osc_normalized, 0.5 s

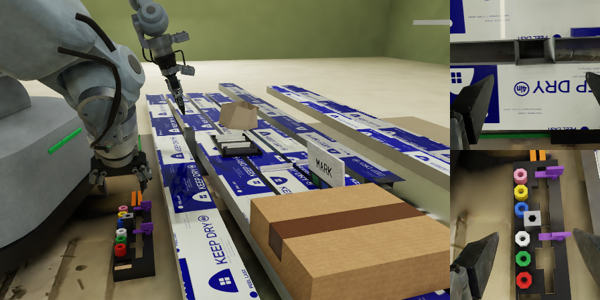R 185 -108 138, -13 54 -83, 97 23 0, 64. L 242 416 177, 25 7 -97, 25 -97 -1, 77. Camera 379 -722 448, 1 94 -34, 100 -1 0

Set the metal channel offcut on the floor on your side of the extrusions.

[0.000, 0.000, 0.000, 0.000, 0.000, 0.000, -0.23, 0.025, 0.026, -0.088, 0.000, 0.001, 0.007, -0.54]
